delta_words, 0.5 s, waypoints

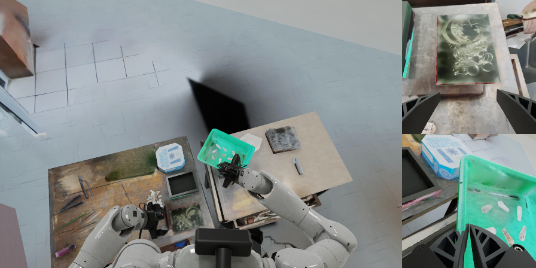R 112 1125 442, -53 66 53, 39 -37 85, 2. L -140 1184 206, 49 87 11, 23 0 -97, 79. Camera 1241, 2 88 48, 100 -2 0

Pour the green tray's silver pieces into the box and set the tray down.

R left 60 up 1 near 7 tipaway 4 ccw 25 tipright 9 close 2 L right 0 close 1
